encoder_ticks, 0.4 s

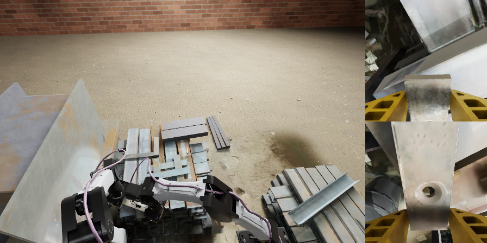R joints 73 139 119 -70 -1 4, 138 164 29, -1 -2 -100, 93 -36 -1, 40. L joints 15 84 42 -48 0 -53, 206 335 28, 0 -1 -100, 93 -36 0, 40. Camera -110 63 858, 70 -4 -71, -7 -100 -1
2873,3634,3397,1247,2041,2093,40,2222,3007,2522,1504,2052,1441,40

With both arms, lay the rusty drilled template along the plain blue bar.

2830,3587,3492,1111,2044,2002,0,2167,2964,2676,1312,2053,1340,0
